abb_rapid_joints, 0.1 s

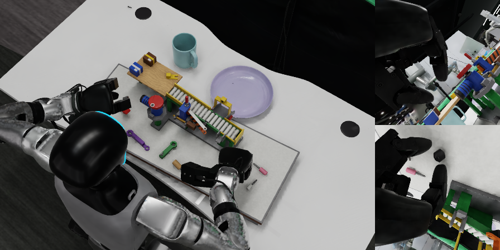R joints -21 -51 51 -8 -42 28 7, 289 -144 63, 1 -3 -100, 86 51 -1, 28, tips -10 65 131, -8 103 129, -48 45 62. L joints 4 76 -30 -12 73 7 54, 277 197 182, 86 0 -52, -14 96 -24, 25, tips 5 -73 131, 6 -102 130, -40 -46 63. Camera -286 -384 1383, 42 27 -86, 55 -84 0
T_ROB_R: MoveAbsJ [-21.3,-50.7,51.3,-7.7,-42.4,28.2,6.9], vmax, fine, tool0;
T_ROB_R: g_MoveTo 28.1;
T_ROB_R: Set_thumb [-9.7,65.4,131.4];
T_ROB_R: Set_index [-8.1,103.5,129.0];
T_ROB_R: Set_middle [-47.7,45.3,62.5];
T_ROB_L: MoveAbsJ [4.2,76.2,-29.9,-12.3,72.7,7.0,53.8], vmax, fine, tool0;
T_ROB_L: g_MoveTo 25.0;
T_ROB_L: Set_thumb [5.5,-72.6,130.5];
T_ROB_L: Set_index [6.4,-101.8,129.8];
T_ROB_L: Set_middle [-40.0,-46.1,63.0];

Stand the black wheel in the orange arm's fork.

T_ROB_R: MoveAbsJ [-21.7,-52.3,45.5,-1.1,-29.6,16.1,5.3], vmax, fine, tool0;
T_ROB_R: g_MoveTo 33.7;
T_ROB_R: Set_thumb [-9.6,65.9,131.3];
T_ROB_R: Set_index [-7.9,102.9,128.9];
T_ROB_L: g_MoveTo 22.3;
T_ROB_L: Set_thumb [5.4,-72.0,130.7];
T_ROB_L: Set_index [6.3,-102.3,130.0];
